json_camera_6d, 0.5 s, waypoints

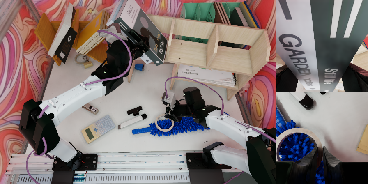R 143 116 849, -72 9 69, 37 -79 49, 11. L 6 -210 699, 22 -83 52, 72 -23 -66, 72. Camera 849, -1 -50 -86
{"right": {"position": [0.143, 0.116, 0.849], "rotation": [-0.586, -0.611, -0.532, 0.372, -0.786, 0.493], "gripper": 0.011}, "left": {"position": [0.006, -0.210, 0.699], "rotation": [-0.663, -0.517, -0.541, 0.716, -0.227, -0.660], "gripper": 0.072}}

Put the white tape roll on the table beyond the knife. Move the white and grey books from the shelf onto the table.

{"right": {"position": [0.136, 0.076, 0.840], "rotation": [-0.553, -0.629, -0.546, 0.448, -0.777, 0.442], "gripper": 0.000}, "left": {"position": [-0.025, -0.181, 0.612], "rotation": [-0.746, -0.389, -0.541, 0.648, -0.232, -0.726], "gripper": 0.030}}
